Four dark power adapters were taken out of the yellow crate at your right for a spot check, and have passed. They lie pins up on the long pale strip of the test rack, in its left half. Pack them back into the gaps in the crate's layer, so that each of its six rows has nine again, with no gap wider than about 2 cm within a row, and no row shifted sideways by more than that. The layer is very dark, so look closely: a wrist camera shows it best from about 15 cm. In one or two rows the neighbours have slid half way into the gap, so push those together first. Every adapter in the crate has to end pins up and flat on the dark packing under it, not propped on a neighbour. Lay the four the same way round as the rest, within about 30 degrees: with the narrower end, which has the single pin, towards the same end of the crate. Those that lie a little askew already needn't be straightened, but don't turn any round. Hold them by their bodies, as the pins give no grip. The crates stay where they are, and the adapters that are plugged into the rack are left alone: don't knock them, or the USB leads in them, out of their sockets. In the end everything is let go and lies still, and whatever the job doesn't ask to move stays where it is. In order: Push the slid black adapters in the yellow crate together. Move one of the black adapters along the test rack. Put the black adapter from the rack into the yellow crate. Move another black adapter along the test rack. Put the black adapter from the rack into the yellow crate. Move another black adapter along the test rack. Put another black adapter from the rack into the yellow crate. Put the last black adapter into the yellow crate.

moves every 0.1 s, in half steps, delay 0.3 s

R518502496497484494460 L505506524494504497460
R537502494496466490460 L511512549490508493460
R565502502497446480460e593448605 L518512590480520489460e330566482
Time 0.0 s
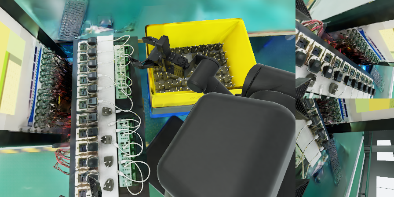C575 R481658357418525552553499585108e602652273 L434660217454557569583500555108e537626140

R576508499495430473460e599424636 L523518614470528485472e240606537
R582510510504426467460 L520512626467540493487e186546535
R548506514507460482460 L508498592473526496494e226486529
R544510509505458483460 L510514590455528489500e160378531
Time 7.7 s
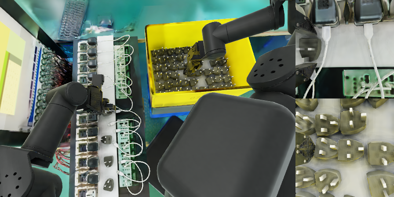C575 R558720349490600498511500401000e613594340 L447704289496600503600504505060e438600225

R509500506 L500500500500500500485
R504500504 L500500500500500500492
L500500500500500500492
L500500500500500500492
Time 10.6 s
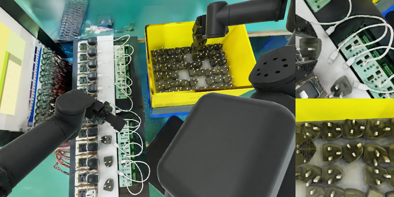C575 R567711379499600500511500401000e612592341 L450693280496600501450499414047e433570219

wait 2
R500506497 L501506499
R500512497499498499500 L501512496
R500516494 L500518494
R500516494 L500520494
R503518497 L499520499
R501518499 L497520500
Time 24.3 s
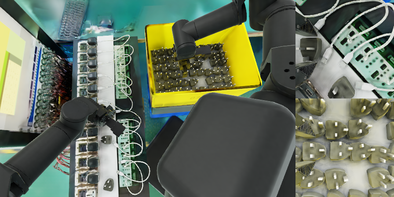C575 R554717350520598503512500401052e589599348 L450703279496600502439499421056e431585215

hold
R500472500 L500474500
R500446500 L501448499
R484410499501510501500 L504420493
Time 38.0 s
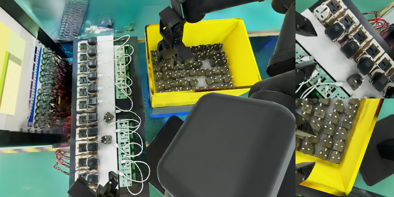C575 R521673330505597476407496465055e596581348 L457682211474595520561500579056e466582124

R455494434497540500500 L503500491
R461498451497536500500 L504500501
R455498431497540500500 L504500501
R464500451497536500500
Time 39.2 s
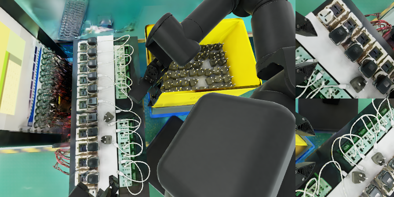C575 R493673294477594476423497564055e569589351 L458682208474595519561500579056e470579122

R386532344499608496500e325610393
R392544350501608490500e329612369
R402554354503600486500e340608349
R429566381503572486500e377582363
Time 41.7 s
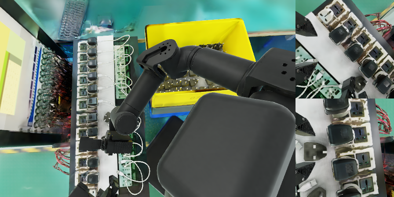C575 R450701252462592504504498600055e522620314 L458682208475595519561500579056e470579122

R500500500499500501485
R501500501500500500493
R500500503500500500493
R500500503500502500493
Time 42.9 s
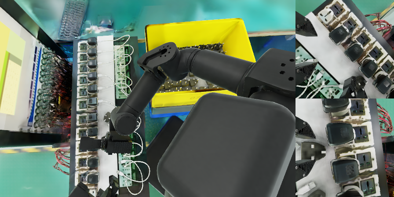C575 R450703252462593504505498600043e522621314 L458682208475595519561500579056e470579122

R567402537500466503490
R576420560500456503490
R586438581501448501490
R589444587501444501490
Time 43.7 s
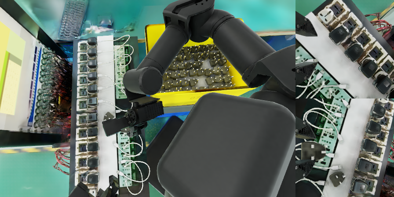C575 R479675267467593483456500590043e543602341 L458682208475595519561500579056e470579122

R607458596503424500490e700430522
R632458614504408499490e745420498
R666460631507390496490e771434471
R704466649513370493490e769452447
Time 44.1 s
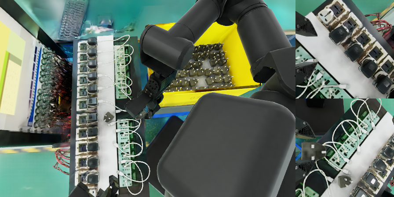C575 R492668280473592472427499569043e562594349 L458682208475595519561500579056e470579122

R735486660521358490490e737468438
R732512654531378485490e683480441
R742538667538380481490e635486447
R694540636531412483490e587492462
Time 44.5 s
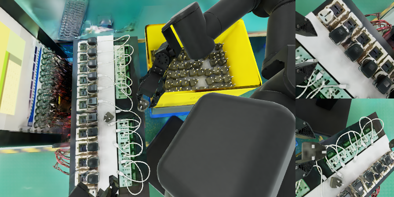C575 R496661289474587458411495545043e587587350 L458682208475595519561500579056e470579122

R671544631524416487490e549498475
R641542618513418493490
R623544606504418496490
R613550602503418497490
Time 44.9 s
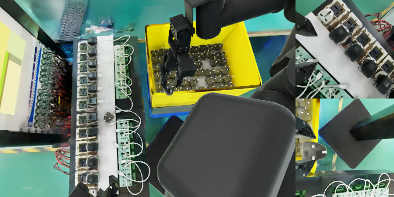C575 R527662310504593462402496479043e608585344 L458682208475595519561500579056e470579122

R607558596501422499490
R600560589500428497490
R593560582500434497490
R587560580500438500490
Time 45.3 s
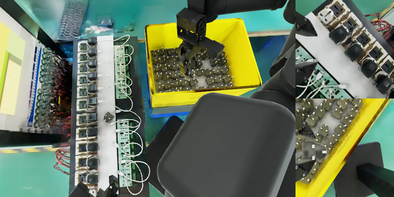C575 R551671330523594475430499429043e607586344 L458682208475595519561500579056e470579122

R586556578500442500490
R599558596501432501490e530466490
R615570615501426499490e559486474
R627582627500420500490e586506458
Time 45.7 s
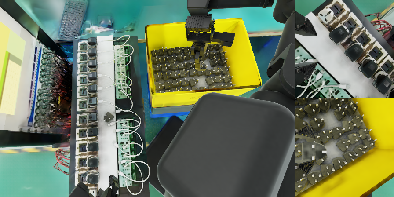C575 R568683344532594487465499406043e602588346 L458682208475595519561500579056e470579122

R610596616499428499490e566510467
R595606598496432499490e544512478
R572596573494440497490e521510490
R553584540490452496490e501508499
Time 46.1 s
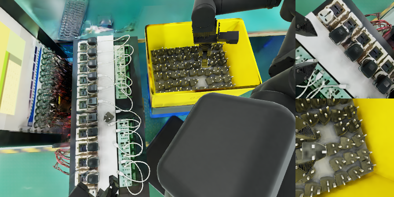C575 R579693354533594497484502401043e605586345 L458682208475595519561500579056e470579122

R534552514491470494490
R517516497496492496490
R496500504
hold
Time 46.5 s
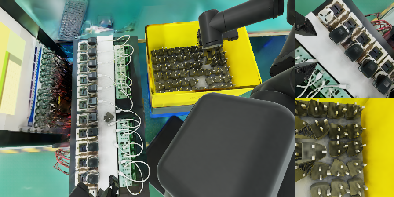C575 R589708365533594504509501400043e609587343 L458682208475595519561500579056e470579122

hold
hold
R497506503
R496512507
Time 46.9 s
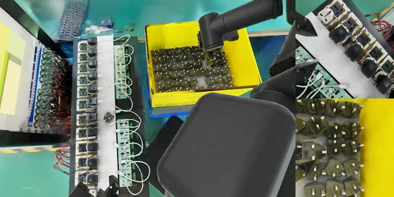C575 R590709365534594503511500401043e608588344 L458682208475595519561500579056e470579122

R499514507
R502514507501500499504
R501516504501500499490
R500516503500500500493
R500516500500500500493
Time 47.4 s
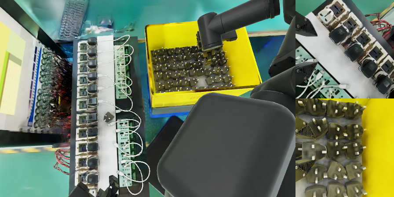C575 R590711366534594504511500401043e606588344 L458682208475595519561500579056e470579122

R500516500500500500493
R500518500
R500518500
R501510499
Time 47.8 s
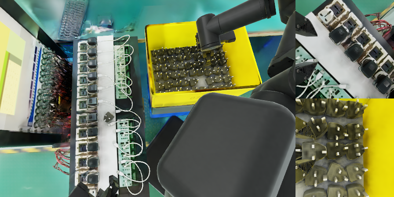C575 R590714367534594504511500401043e604589345 L458682208475595519561500579056e470579122

hold
hold
hold
R500500500500500500514
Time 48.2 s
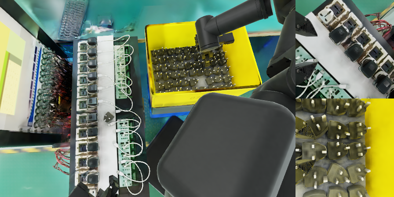C575 R590716367534594504511500401043e602590346 L458682208475595519561500579056e470579122

R499500501500500500513
R500500500500500500511
hold
hold
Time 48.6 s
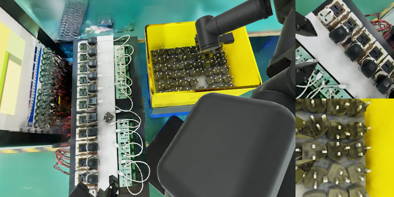C575 R590716367534594504511500401044e602590346 L458682208475595519561500579056e470579122

hold
hold
hold
R500474500
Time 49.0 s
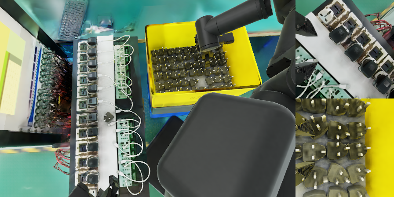C575 R590716367534594504511500401055e603590346 L458682208475595519561500579056e470579122

R500448500
R486420495501506501500
R473404488500510503500
R440412475501520504500
R420428461501532504500
R396440460503536506500
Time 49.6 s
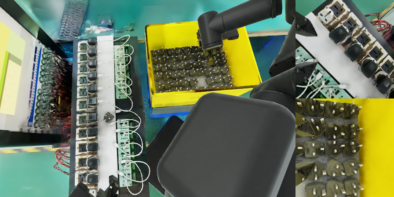C575 R589704365535594502509499400055e607587344 L458682208475595519561500579056e470579122

R392448453501542504500
R383446439500552503500e430486523
R369438431500560503500e435478521
R352430425501570504500e449472515
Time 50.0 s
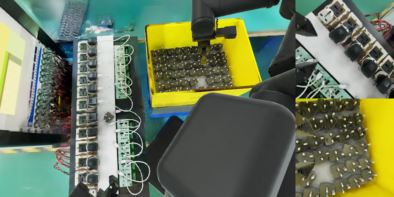C575 R575692357532595495488499401055e602584346 L458682208475595519561500579056e470579122

R345422424503580503500e465468510
R343420423503588500500e482472504
R351422421503592497500e494476500
R362432418501588496500
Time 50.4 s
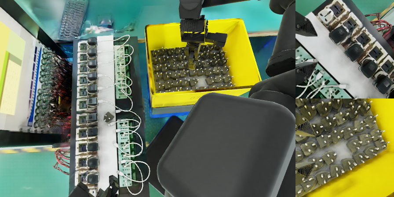C575 R557685345526596486462497407055e595582349 L458682208475595519561500579056e470579122

R382448424500574497500
R393464429501560501500
R395472433503556503500
R392480431503554503500e456498508
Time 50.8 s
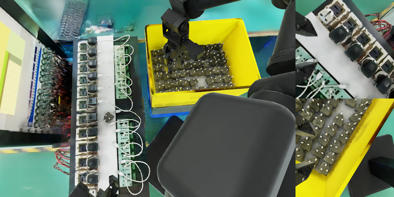C575 R532674332516596477421498438055e593578349 L458682208475595519561500579056e470579122

R392486431503554503500e435500509
R393496424503554503500
R393504426504550501500
R393514426503548500500
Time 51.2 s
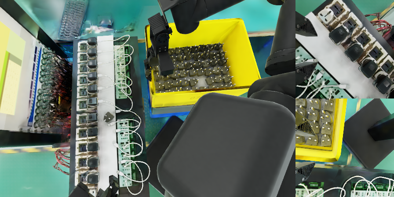C575 R509668319503597475402498479055e588576350 L458682208475595519561500579056e470579122

R394522428503546500500
R394530428503544500500e361562468
R393532426503542500500e365584452
R397538422499538499500
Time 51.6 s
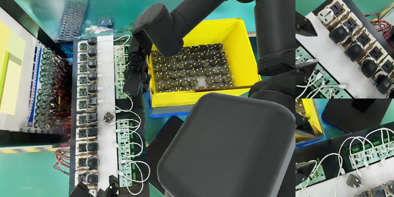C575 R483670304491597478403496525055e562577350 L458682208475595519561500579056e470579122

R399540426497534500500
R424550443497526500500
R450556454499516499500
R476550473499508499500e470524468
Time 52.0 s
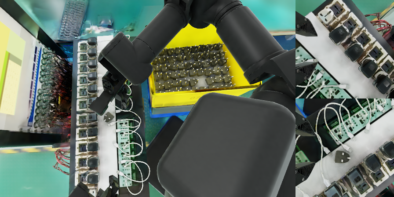C575 R462677291484598485415495553055e536591340 L458682208475595519561500579056e470579122

R489540486e484506485
R497520503
R499506501
hold
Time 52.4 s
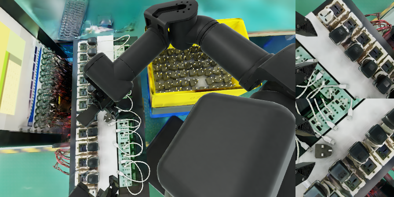C575 R452686283483597485421495561055e526600331 L458682208475595519561500579056e470579122

hold
R496516496500498500500
R491534492
R494548489
R496552490
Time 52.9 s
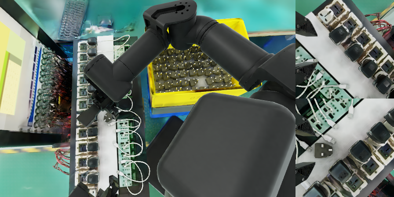C575 R452688283483597486421495561055e525601330 L458682208475595519561500579056e470579122

R497546492
R498538493
R497530494
R497524497
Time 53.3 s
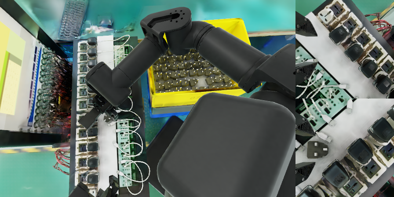C575 R450697282483597486421495561055e524604327 L458682208475595519561500579056e470579122

R500514497500498497480
R501506499500498497480
R499500499500500500485
R499500501501500501492
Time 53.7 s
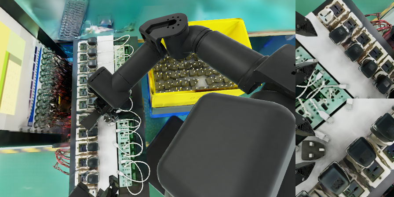C575 R449702281483598486420495560053e523607326 L458682208475595519561500579056e470579122

R500500500500500500492
R501500501500500500492
R501500501
hold
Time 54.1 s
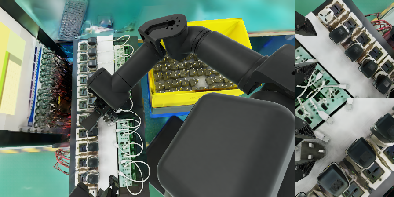C575 R449703281484598486420495560044e523607325 L458682208475595519561500579056e470579122

hold
hold
R504474504500500500472
R507448507
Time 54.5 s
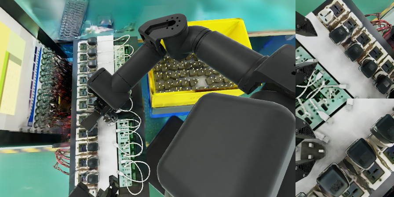C575 R449703281484598486420495560044e523606325 L458682208475595519561500579056e470579122

R514410520499494501490
R527386527500486500490
R550390546503472503490
R570404554501460504490
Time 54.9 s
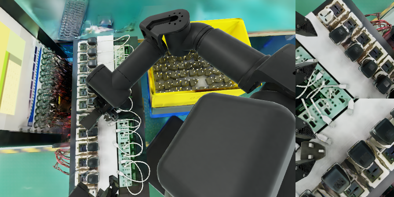C575 R452696281485598485420497559044e525602328 L458682208475595519561500579056e470579122

R591426570503454500490
R596434571503452500490
R601440571503448500490
R604444571503446500490e638460537
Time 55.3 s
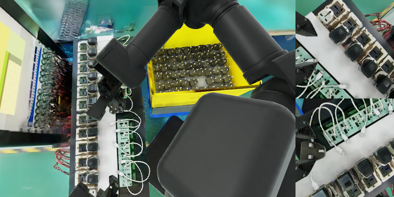C575 R464676289488597481408497539044e537585340 L458682208475595519561500579056e470579122

R611458569501444499490e639486527
R614470564500442500490
R618488559500442500490
R620500558501440499490
